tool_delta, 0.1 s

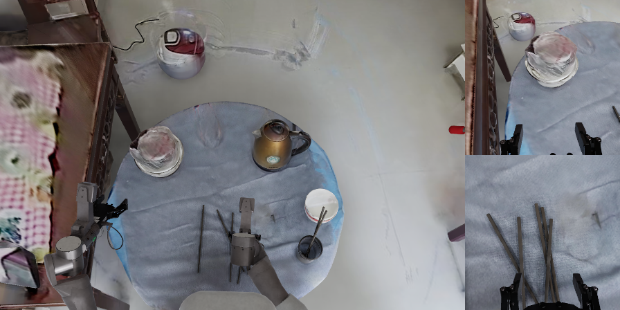R 46 1275 346, 4 91 40, 99 1 -11, 70. L -374 1093 408, 17 59 79, 98 -3 -19, 70. Camera 1358, 0 89 46, 100 0 0

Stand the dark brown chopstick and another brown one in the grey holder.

R496491515499491500501
